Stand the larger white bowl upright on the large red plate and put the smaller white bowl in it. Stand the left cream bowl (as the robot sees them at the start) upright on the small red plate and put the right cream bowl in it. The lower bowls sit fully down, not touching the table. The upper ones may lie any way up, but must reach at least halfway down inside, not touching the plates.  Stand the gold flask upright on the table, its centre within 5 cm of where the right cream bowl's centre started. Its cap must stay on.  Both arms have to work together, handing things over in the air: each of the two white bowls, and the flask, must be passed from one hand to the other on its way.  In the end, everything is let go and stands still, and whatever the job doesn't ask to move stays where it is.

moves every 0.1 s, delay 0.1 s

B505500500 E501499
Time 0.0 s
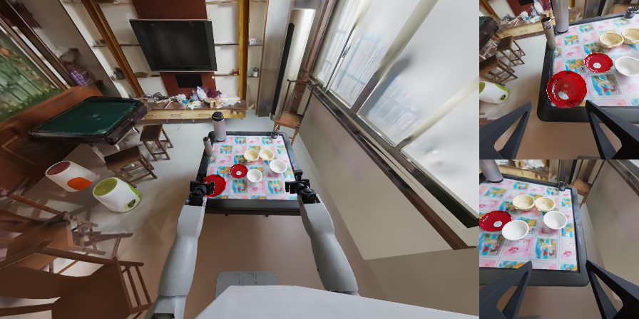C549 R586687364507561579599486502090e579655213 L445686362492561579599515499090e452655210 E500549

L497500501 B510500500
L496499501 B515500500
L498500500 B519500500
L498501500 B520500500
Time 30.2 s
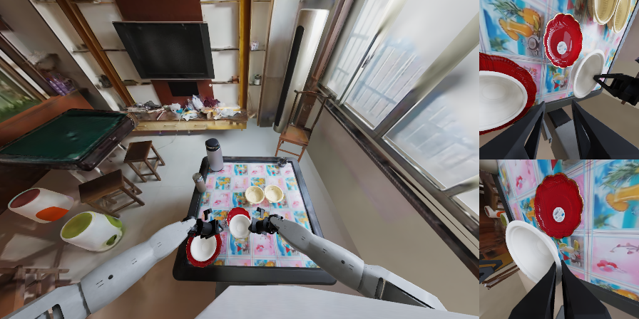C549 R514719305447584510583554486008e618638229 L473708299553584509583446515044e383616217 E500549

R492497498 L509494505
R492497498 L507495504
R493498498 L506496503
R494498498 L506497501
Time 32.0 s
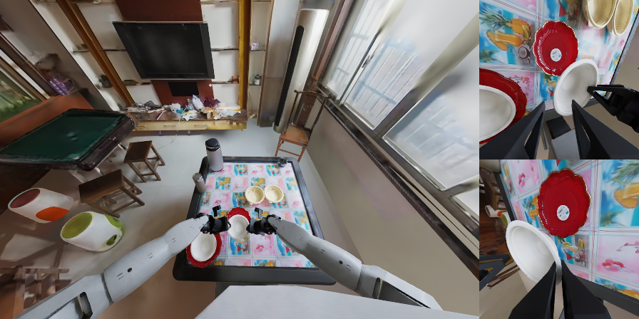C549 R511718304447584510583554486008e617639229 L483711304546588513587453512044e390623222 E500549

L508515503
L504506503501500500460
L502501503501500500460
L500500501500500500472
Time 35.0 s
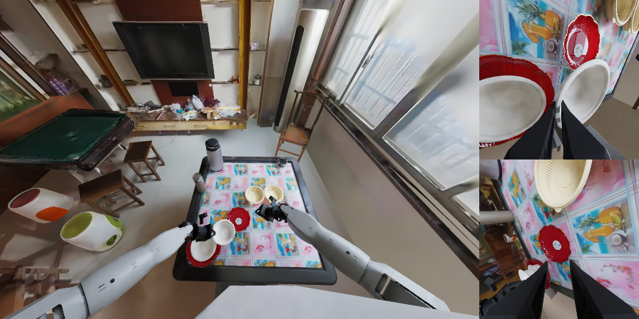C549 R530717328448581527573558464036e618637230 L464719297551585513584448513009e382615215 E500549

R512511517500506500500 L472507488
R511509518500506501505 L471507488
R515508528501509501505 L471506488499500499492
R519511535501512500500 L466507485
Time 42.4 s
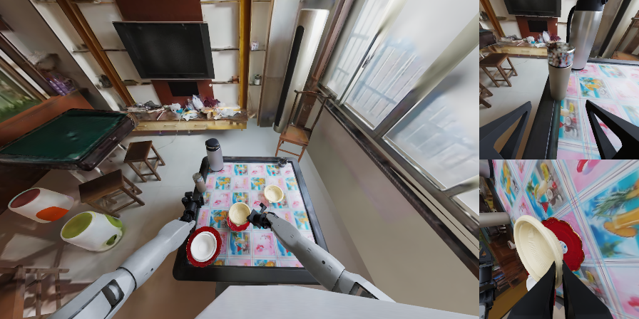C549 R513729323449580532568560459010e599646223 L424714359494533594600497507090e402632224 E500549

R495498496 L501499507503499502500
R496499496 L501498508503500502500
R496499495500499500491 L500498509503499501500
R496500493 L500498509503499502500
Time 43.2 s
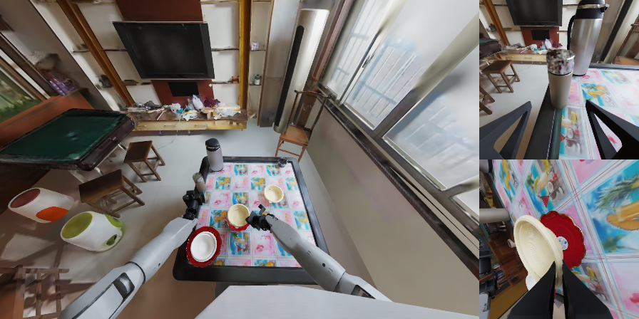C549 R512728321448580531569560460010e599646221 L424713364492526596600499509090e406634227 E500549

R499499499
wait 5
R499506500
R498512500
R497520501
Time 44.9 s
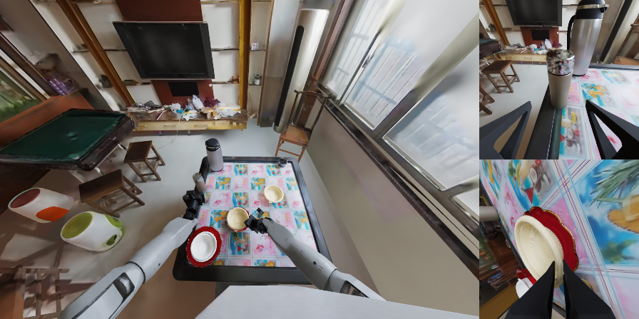C549 R510740319448580530569560459012e594648223 L424713364492526596600499509090e406634227 E500549

hold
hold
R501500502
hold
R505494499
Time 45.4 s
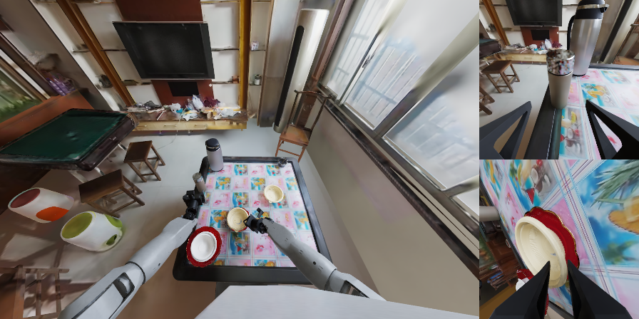C549 R510740320448580531569560460029e594647223 L424713364492526596600499509090e406634227 E500549

R508488496
R518480497
R532479497
R541488505500501499505e522495489
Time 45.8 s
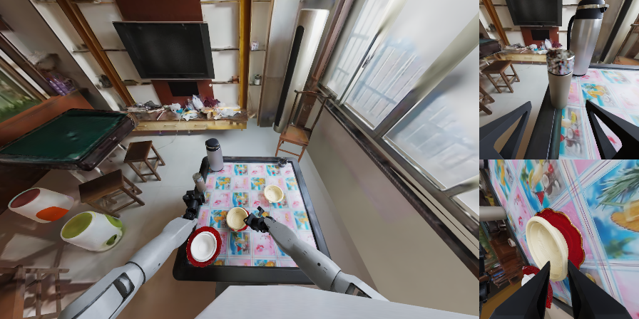C549 R512733320447579532568562461029e598647222 L424713364492526596600499509090e406634227 E500549

R539495512501502498505e514496495
R534499515
R517500506
R521500511501501500500
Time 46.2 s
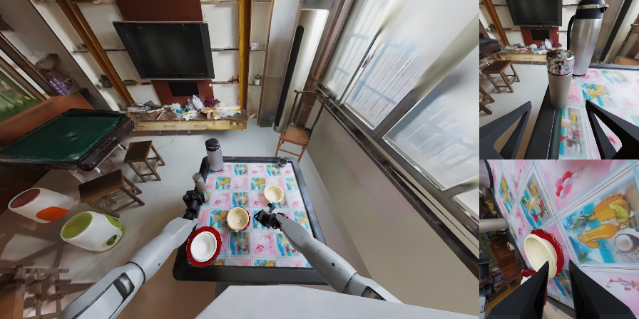C549 R528731325450580534569560460033e605644220 L424713364492526596600499509090e406634227 E500549

R527499516501502500500
R534499520501502499500
R529499517
R527499516501502499505e505498504
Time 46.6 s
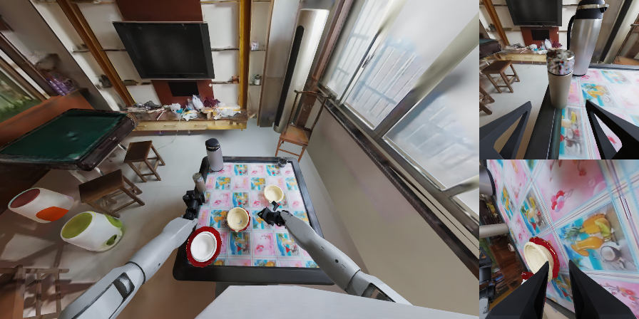C549 R534731329450579535568561460033e608643222 L424713364492526596600499509090e406634227 E500549

R528499517501502500505e504498504
R531500517501502500500
R523501511
R523499514500501499500
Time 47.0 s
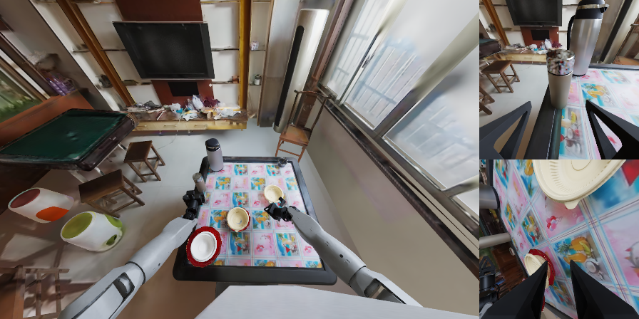C549 R547731336451579538567561458037e610642224 L424713364492526596600499509090e406634227 E500549

R529499517501502499500
R535497521502502499500
R527498515
R526499515500501499505
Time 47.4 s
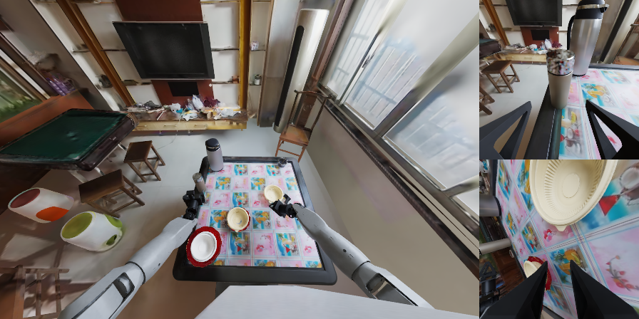C549 R555730342453579540567561458037e613641227 L424713364492526596600499509090e406634227 E500549

R528499517501502499504
R533498520e502497509
R524497515e500499506
R524499514501502499500
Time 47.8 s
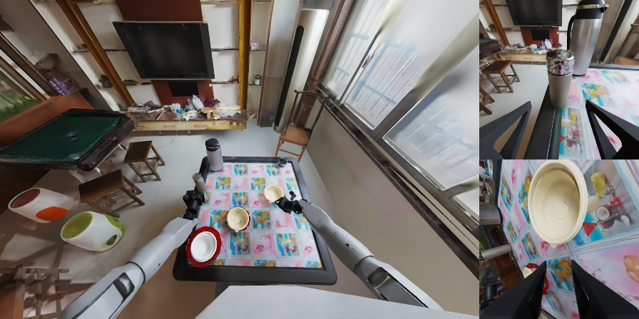C549 R568730349455579542567561457041e615639231 L424713364492526596600499509090e406634227 E500549

R520500513
R522501511500501499500
R519499511
R515498510501501500500
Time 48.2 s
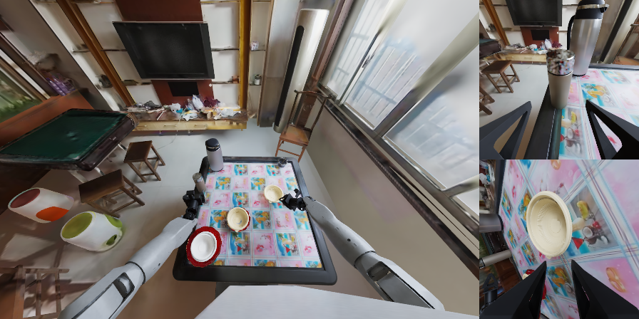C549 R575730353456579543566561456041e615638234 L424713364492526596600499509090e406634227 E500549

R512499507
R509499505
R508499504
R508499505
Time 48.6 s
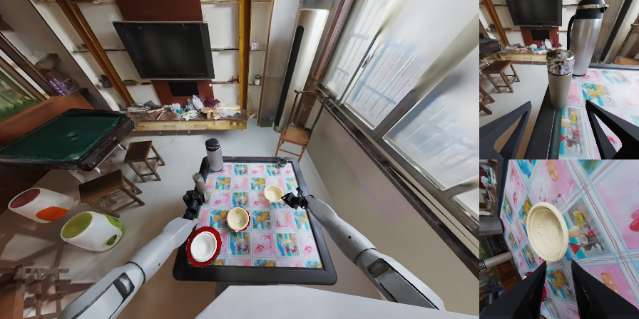C549 R579730356456578544566561456041e616637236 L424713364492526596600499509090e406634227 E500549

R509499505500501499500
R508500504
R507499504
R506500503
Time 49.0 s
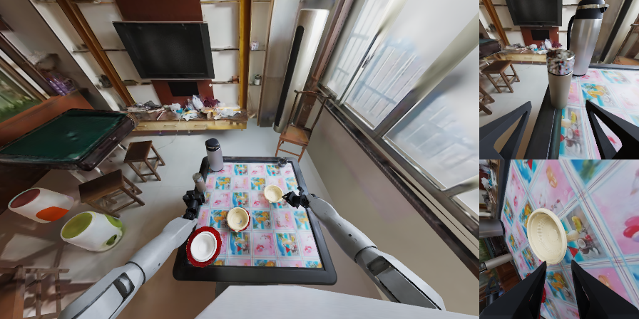C549 R582730358457579544566561456041e616637238 L424713364492526596600499509090e406634227 E500549

R504499502
hold
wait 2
R500504501 L500502506
R500508504 L500503512
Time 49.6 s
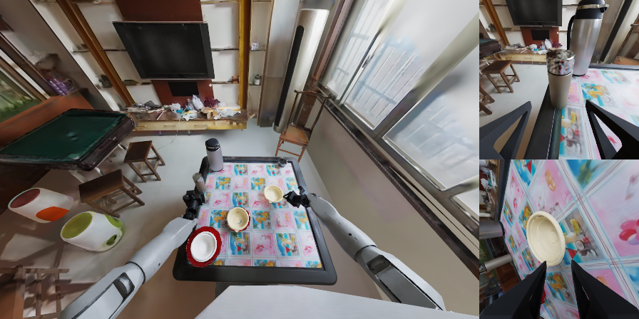C549 R583730358457579544566561456041e616636238 L424713364492526596600499509090e406634227 E500549

R498514508 L500505525500499501500
R496517511 L502507534
R492511508 L503504526
R490508508 L503503526
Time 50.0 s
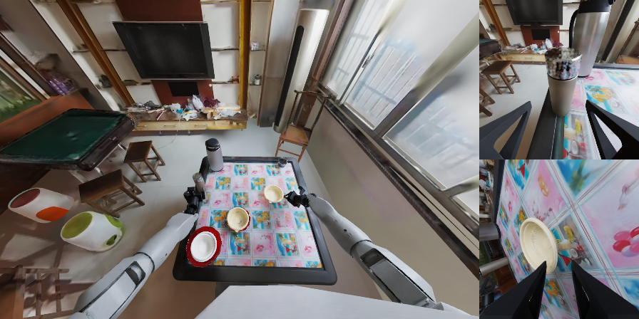C549 R586734361458579545566560456041e614636243 L422716372491527596600501509090e411636234 E500549

R491511508 L503506530
R493514509 L495512531
R491513510 L502506535
R490509508 L505502528
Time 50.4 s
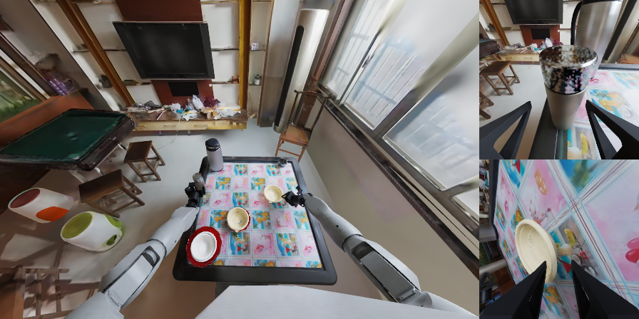C549 R584739363458579544566560455041e609637248 L420719382491527596600502509090e419636245 E500549

R491506506 L505501520
R495503504501501500460 L502502509500499500460
R499502501501501500460 L499504500499499500460
R499501500500500500474 L501503497499500500460
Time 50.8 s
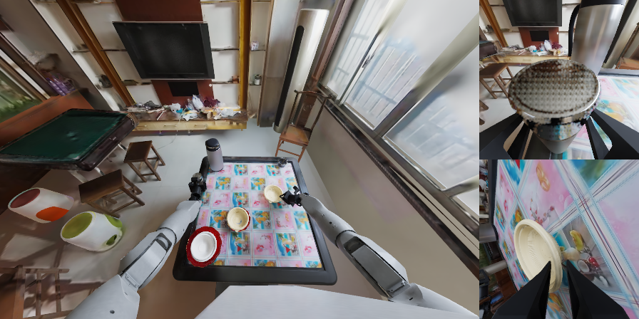C549 R580742366458578545566561456018e604637252 L423718392491525596600500509071e428636255 E500549

R499501499500500500491 L500503497499500500460
R500501499500500500491 L501504497499500500460
R500501499500500500491 L501504497499500500460
R499491500 L501501497
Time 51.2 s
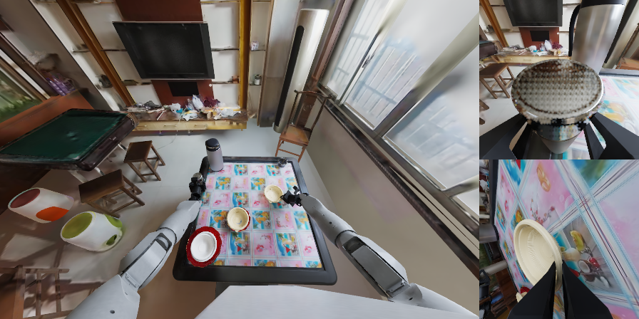C549 R580742366458578546565561456009e604637252 L423718392491525596600500509066e428636255 E500549

R499482500 L500500497
R494470498 L501496498
R496467494 L500492499
R496476492 L498492500
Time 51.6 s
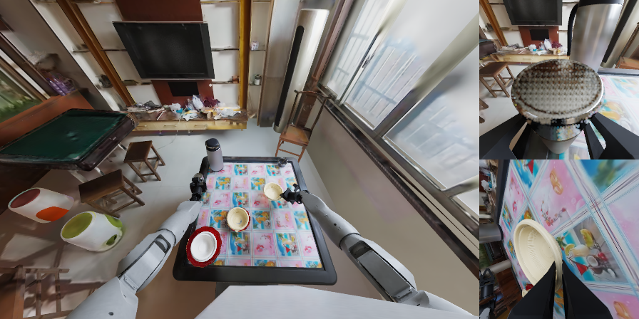C549 R578733367458578546566561456009e608637248 L425718391492527596600500509066e426636253 E500549

R485488485 L497489502
R475493480500499500491 L497488503
R471496479 L498487503e495501494
R468499477 L497486504e496501495
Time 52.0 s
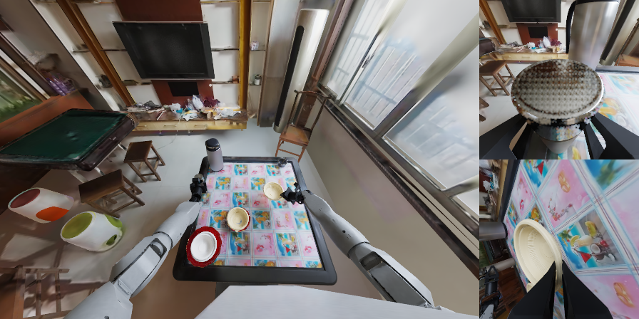C549 R575727362459579546567560457009e612638240 L425718389492529595600500508066e423636250 E500549

R468500478499499501491 L498485504
R465499477 L500485504
R476500485e490507486 L499488504
R476500484e490507485 L496488504
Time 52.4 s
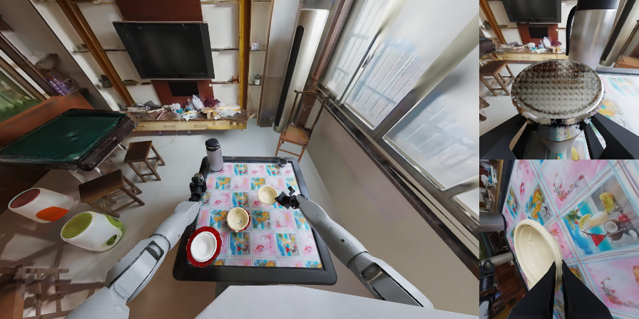C549 R563726355458579545567560457009e610640233 L425715389492529595600500508066e422636248 E500549

R472499482500499500491 L496486504
R465498478 L498484504
R478501484 L497487505
R476501484500499501491 L497487505
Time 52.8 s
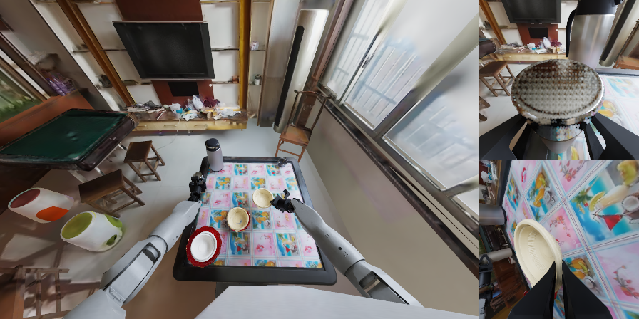C549 R553726348458579545568560458009e607643228 L425712389492529595600500508066e420636247 E500549

R474499482 L497486505
R467497479500499501491 L497484505
R477499485 L496487505
R476500484e487506487 L496487505
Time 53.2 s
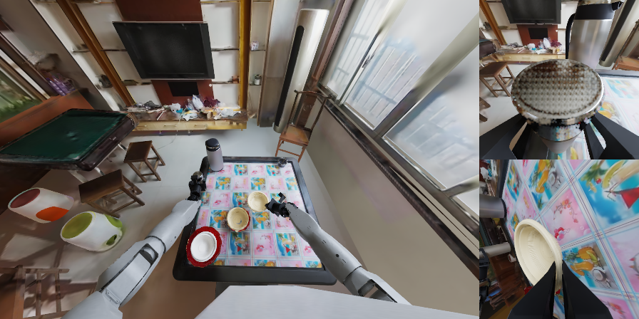C549 R546725343458579545568560458009e605644224 L425710389492529595600500508066e418635246 E500549

R474500482500499500491e485506485 L497486504
R467499478 L498484504
R474500483 L497486505
R475499484 L496487505
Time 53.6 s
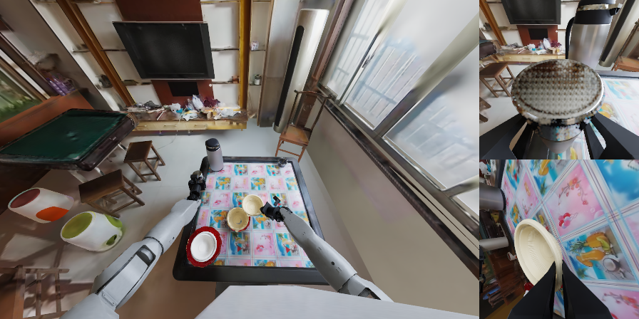C549 R534726335457579544569560459009e600646219 L425708389492529595600500508066e416635245 E500549

R474499483500499500491 L496486504
R468497480 L497483505
R480499486 L496486505
R478500485 L496487505
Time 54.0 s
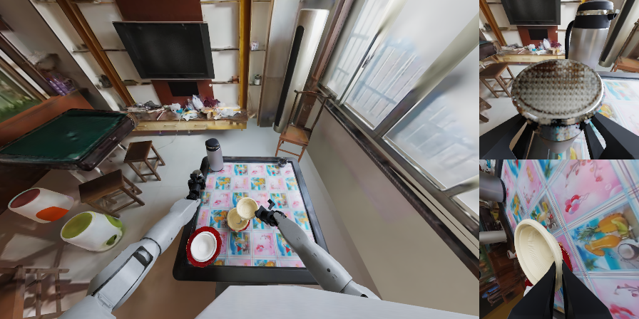C549 R527725331457579544569560460009e597647216 L425705389492529595600501508066e415634244 E500549

R479499486 L497488504
R479498487 L498487504
R481498488500499501491 L497488504
R484499490 L496488505
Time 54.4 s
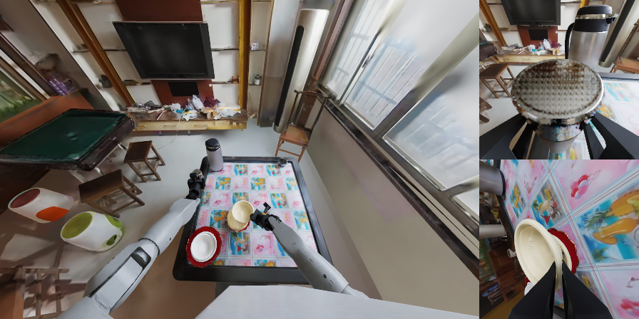C549 R519725326456579543569560460009e594648212 L425704389492529595600501508066e413634243 E500549

R490499494e491502493 L496490505
R492499495e491502493 L497490505
R490499493 L497490505
R492499494 L497489505
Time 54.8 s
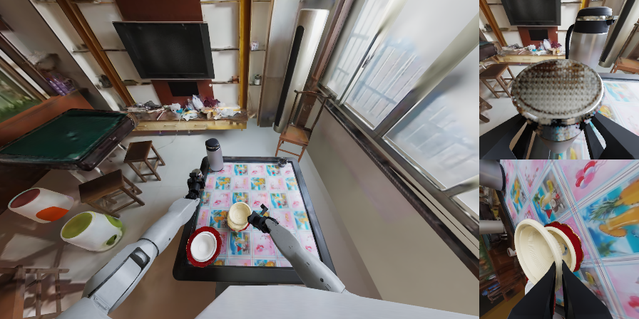C549 R514725322456579543569560460009e591649210 L425703389492529595600501508066e413634243 E500549

R493499495 L497490504
R492499495 L497490504
R492499495 L497490504
R494500496 L497491505
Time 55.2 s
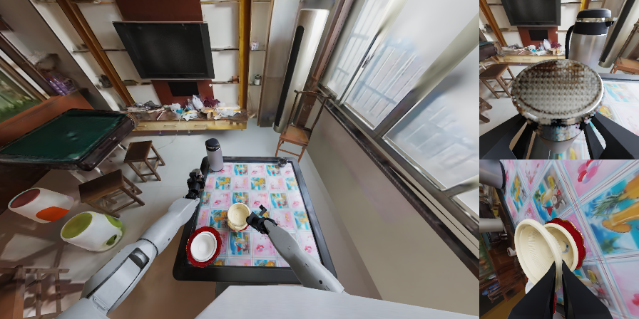C549 R512725321456579543569560460009e590649209 L425702389492529595600501508066e412634243 E500549

R497500498 L497491505
L497492505
L497492505
L498493504
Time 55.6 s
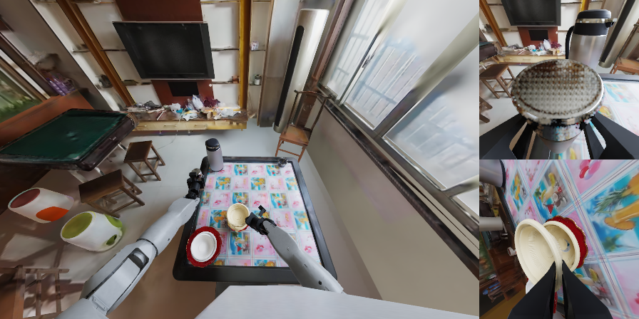C549 R511725321456579543569561460009e590649209 L425702389492529595600501508066e412633243 E500549

L498494504
L499495503
L500497502
hold
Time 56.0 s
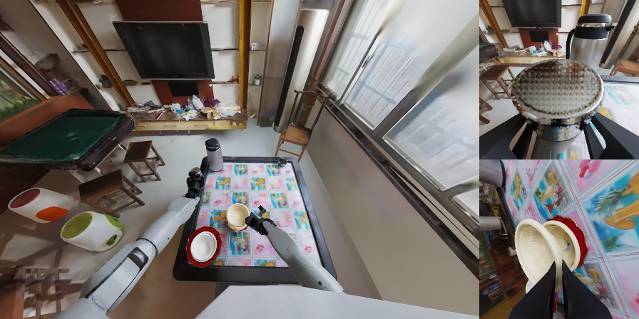C549 R511725320456579543569561460009e590649209 L424700390492528596600500508066e412633243 E500549

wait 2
R500505500
R500511500
R499518501
R500524501
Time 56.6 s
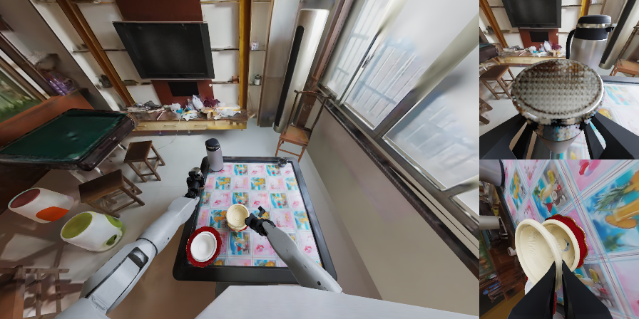C549 R511726320455579543569561460009e589649209 L424700390492527596600500508066e412633243 E500549

R500519503
R500512504
R501507504
R501505503
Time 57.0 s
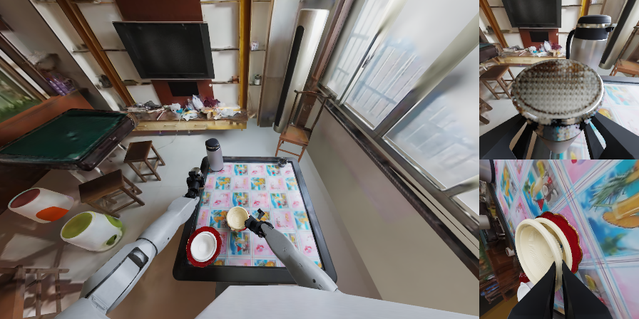C549 R510734319456579542569560460009e587650210 L424700390492527596600500508066e412633243 E500549

R501503502500499500514
R501501502500499500511
R500500503500500500509
R501500503
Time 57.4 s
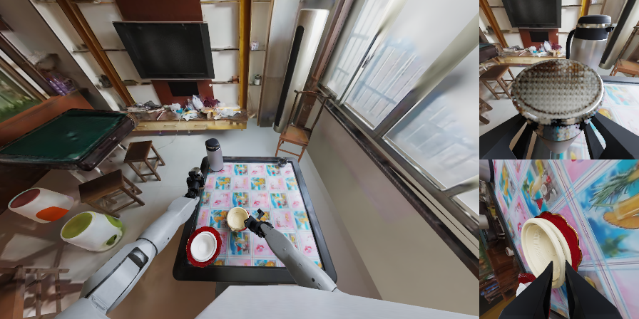C549 R510735319455579542569560460019e587650211 L424700390492527596600500508066e412633243 E500549

R501500502
hold
R504495498 L508500499500502500490
R507489494 L516500497500505500490
R511482492502499500506 L529500495500509500490
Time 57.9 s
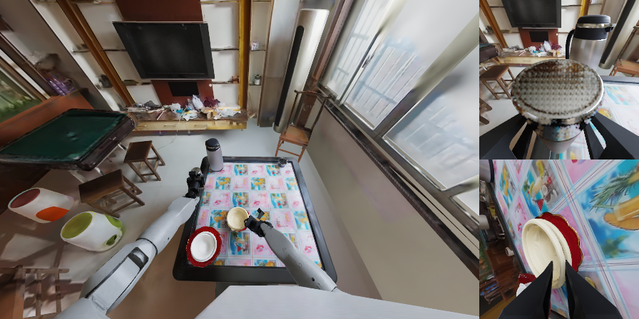C549 R510735320456579542569560460019e587650211 L425700390492527596600500508066e412633243 E500549

R516481491503498499506 L536501494500511500490
R519487491503498498500 L532503493500510500490
R517491500506496497507e514497492 L532503493499510500490
R515493508510495496507e513497498 L534502492499511500490
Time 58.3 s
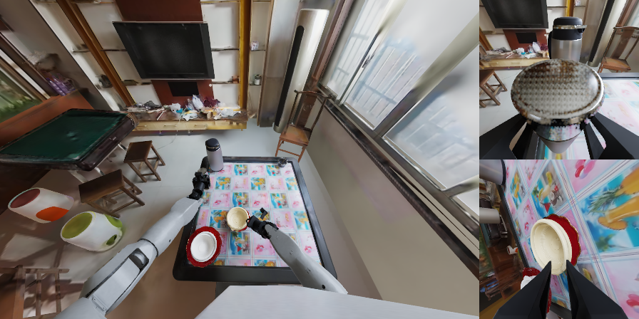C549 R514727318455577544570562464025e593648207 L437699388504527596600500495066e412633243 E500549

R513493509510495497500 L535501493500511500490
R513493511510495497508 L534501494500511500490e506504498
R517495513511494495507 L535500495500511500490
R516494515511495495500 L533500494500509500490
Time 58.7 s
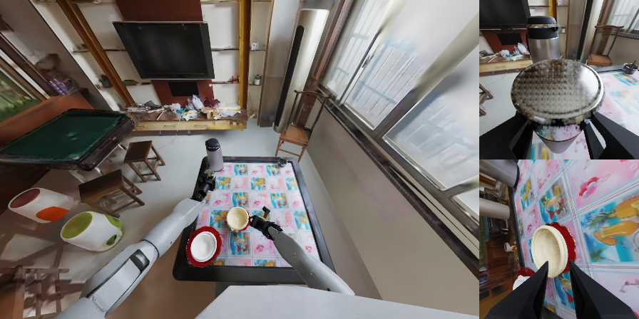C549 R518725320454573551575562478034e598647207 L449700386519527594598500480066e412634242 E500549

R516493516511495496508 L540502492499511500490
R516494514512494496508 L543502493499512500490
R516496513511494495500 L538500495500511500490
R518496514510495495507 L535497497501510499490
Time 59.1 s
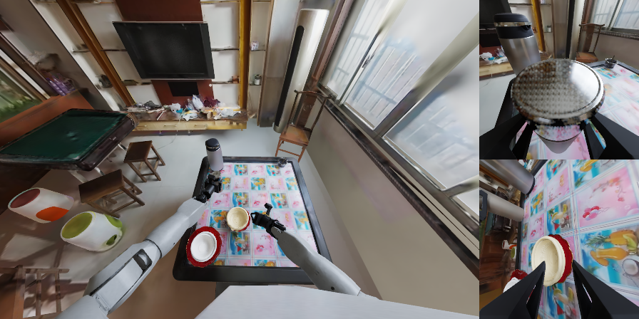C549 R524722327453565560580560497045e605645210 L464701382534528590594501465066e413634243 E500549

R516494515511494496507 L536497497501511499490
R515494514511494496500 L535499496500510500490
R517496514511495495507 L536500495500510500490
R517495514511495495507e509496506 L538500495500511500490e514505505
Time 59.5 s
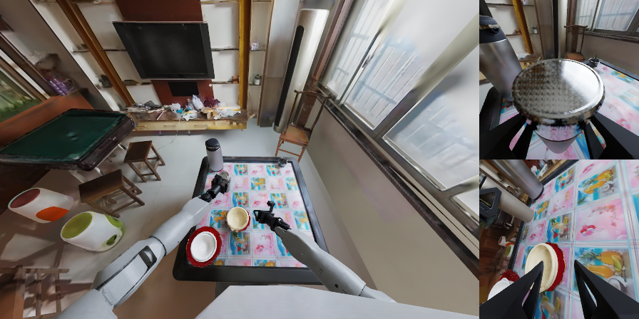C549 R529719332452558565583555512053e610643213 L478700381547527584587500452066e416635245 E500549

R515495513510495496500 L536499496500510500490e514505505
R514495513511494496508 L537500495499510499490
R516495515512494495507 L539502493499512499490
R517495515511495495500 L535501495499510500490
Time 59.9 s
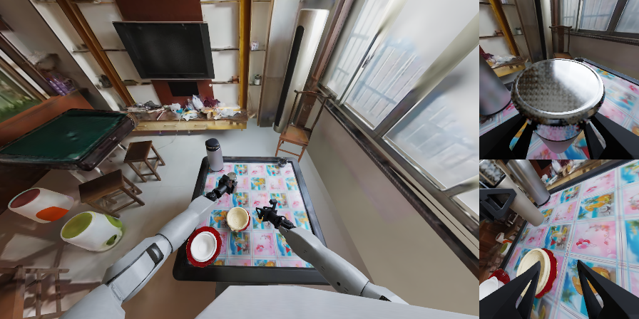C549 R534717337449550570584547527062e613642216 L492700378559527576579500439066e420636248 E500549

R516495514510495496507 L535498497500510500490
R515494514511494496507 L538498496500511500490
R515495513511495496500 L536499496500510500490
R516494514511495496508 L537498495500510499490
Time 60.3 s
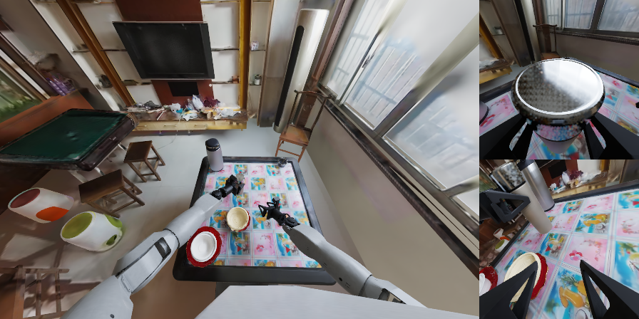C549 R539715342446542573584537541070e616640220 L505700376569528566569500428066e425636253 E500549

R515495514511494495508 L539499495500511499490
R515495514511494495500 L536499496500510500490e522503510
R516494515511495496507 L538498496500510499490e524502511
R516494515511494496507 L540498494500511499490
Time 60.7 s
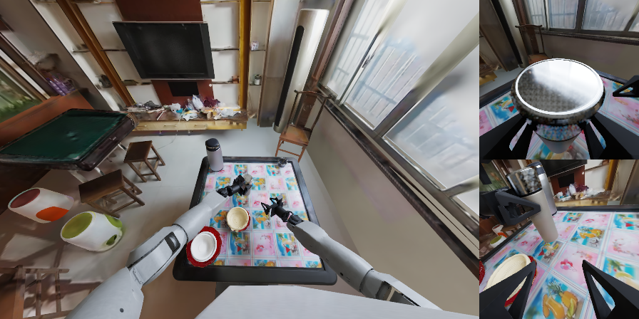C549 R544713347443534574582526551078e618639223 L517700374578528557559501419066e431636257 E500549

R514495513510495496500 L538499495500510499490
R513495513510496496506e499499508 L534498496500509499490
R511495511509496497505 L529497497500507499490
R509498508506496497500 L524498498500507500490
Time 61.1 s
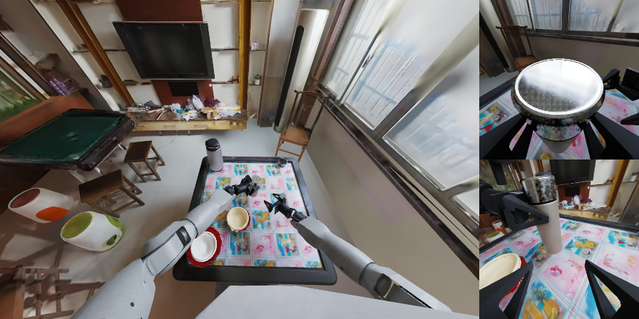C549 R550711352438526574578512561087e619637228 L531700372585527544546500411066e440635262 E500549

R507497507505497498500 L520499498500506500490
R506495508505498499500 L517499498500504500490
R504498505503499499500 L513499498
R504500503502499499500 L511500497499503499490
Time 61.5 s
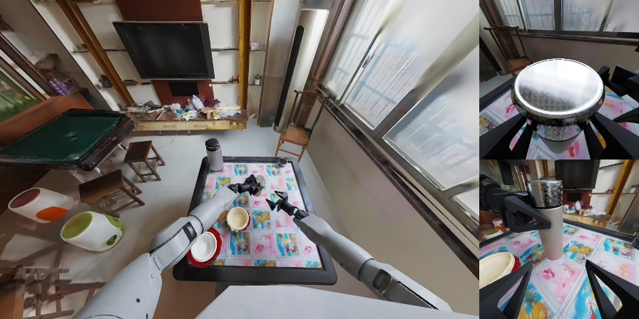C549 R553710355436522574576505564088e619637230 L538700371588527539540500408066e444635265 E500549

R503498502503499499500 L510501496499503500490
R503498503503498499500 L510500498500503500490
R503499503503498499500 L511499498
R504499504503499499500 L511499498500503499490
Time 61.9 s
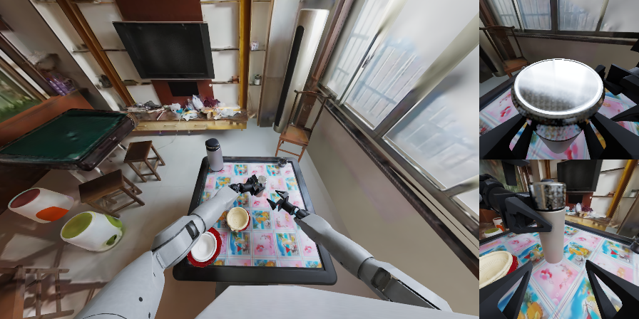C549 R554709356435520573575502566088e619637231 L540700371589527536537500407066e446634266 E500549

R502498503 L510499498
L507500499
L504499499
L502500499
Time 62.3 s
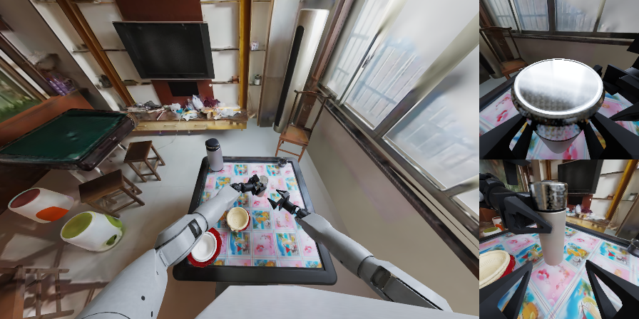C549 R555709357435519573575500566088e619637232 L543700370590527534535500406066e448634268 E500549

L502500498
L502500498
L502500499
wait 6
R495504500 L500501500499500500505
R490508501
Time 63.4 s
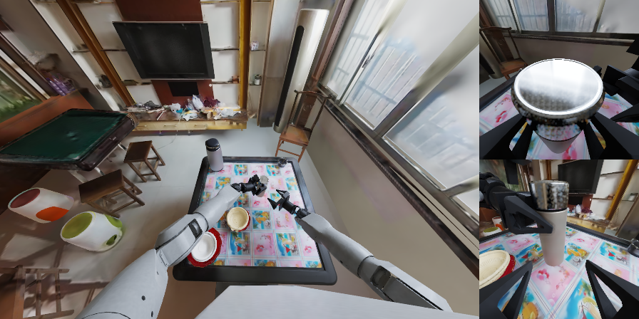C549 R555709357435519573575500566088e619637232 L543700370590526534535500406066e448634268 E500549

R480512506
R471514509
R470511517
R473506524
